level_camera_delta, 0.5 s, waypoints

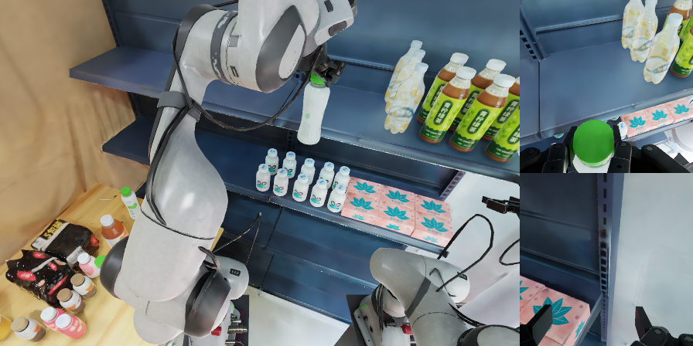R 816 704 601, -1 53 85, 100 0 1, 88. L 146 292 608, 42 71 56, 80 0 -60, 40. Camera 1118, 2 71 71, 100 -2 0

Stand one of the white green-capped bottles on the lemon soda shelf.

L649501622501500500461
